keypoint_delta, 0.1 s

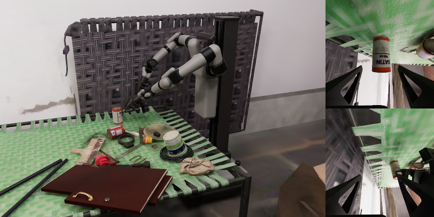R -189 654 2138, -45 88 -16, 31 -1 -95, 89. L -262 720 1974, -77 64 0, 8 10 -99, 89. Camera 848, 0 34 94, 100 0 0

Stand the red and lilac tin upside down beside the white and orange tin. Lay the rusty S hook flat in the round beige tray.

R500500500501500496498500504 L516486478514512493494495498
